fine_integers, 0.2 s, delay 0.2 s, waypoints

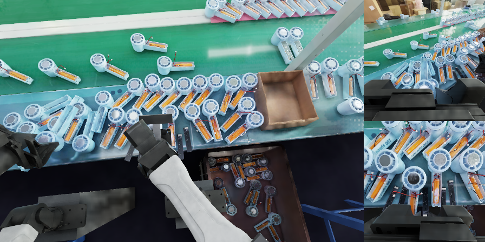R 171 -135 41, 42 -1 -91, -3 -100 0, 20. L 219 188 153, 75 -37 -55, -45 -89 -2, 56. Camera 71 -192 671, 32 -3 -95, -10 -100 0
17110,-13498,4145,30637,-469,6694,2019,21906,18837,15343,25263,-6215,13629,5585

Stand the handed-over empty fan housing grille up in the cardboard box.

19012,-14132,13322,31236,4876,8020,3673,23362,10616,14670,21556,-11851,10904,4020
